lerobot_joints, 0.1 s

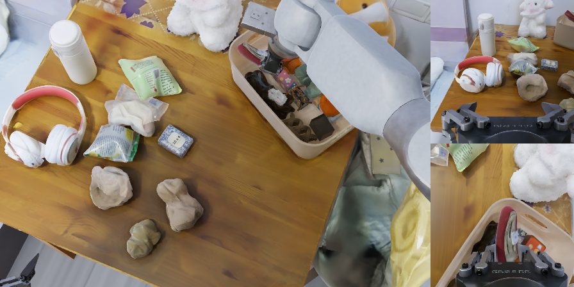R joints -153 -79 86 47 56 -34 -40, 716 -93 143, 29 13 -95, 92 -30 24, 34. L joints 128 -72 -75 -136 -28 31 30, 302 347 188, 79 -20 -58, -24 -97 0, 102. Camera 148 -17 1156, 35 2 -94, 5 -100 0
{"right_j1.pos": -153.3, "right_j2.pos": -79.0, "right_j3.pos": 86.2, "right_j4.pos": 47.3, "right_j5.pos": 56.4, "right_j6.pos": -34.0, "right_j7.pos": -40.2, "right_grip.pos": 34, "left_j1.pos": 128.4, "left_j2.pos": -72.3, "left_j3.pos": -74.9, "left_j4.pos": -136.3, "left_j5.pos": -28.4, "left_j6.pos": 31.3, "left_j7.pos": 30.3, "left_grip.pos": 100}

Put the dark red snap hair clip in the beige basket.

{"right_j1.pos": -155.4, "right_j2.pos": -79.6, "right_j3.pos": 86.5, "right_j4.pos": 42.6, "right_j5.pos": 57.8, "right_j6.pos": -35.7, "right_j7.pos": -39.9, "right_grip.pos": 0, "left_j1.pos": 128.4, "left_j2.pos": -72.3, "left_j3.pos": -74.9, "left_j4.pos": -136.3, "left_j5.pos": -28.4, "left_j6.pos": 31.3, "left_j7.pos": 30.3, "left_grip.pos": 100}
